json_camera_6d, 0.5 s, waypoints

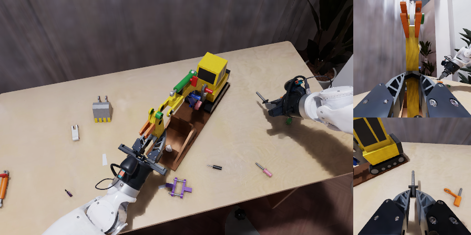R 313 -41 915, -41 -8 91, 86 -36 36, 11. L -44 41 745, 51 -83 22, 85 44 -29, 20. Camera 819, 0 -54 -84
{"right": {"position": [0.313, -0.041, 0.915], "rotation": [-0.294, -0.931, -0.214, 0.863, -0.355, 0.359], "gripper": 0.011}, "left": {"position": [-0.044, 0.041, 0.745], "rotation": [-0.144, -0.333, -0.932, 0.848, 0.444, -0.290], "gripper": 0.020}}

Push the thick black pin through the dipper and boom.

{"right": {"position": [0.220, -0.004, 0.797], "rotation": [-0.058, -0.998, -0.013, 0.605, -0.045, 0.795], "gripper": 0.000}, "left": {"position": [-0.045, 0.041, 0.745], "rotation": [-0.146, -0.333, -0.932, 0.848, 0.444, -0.291], "gripper": 0.000}}
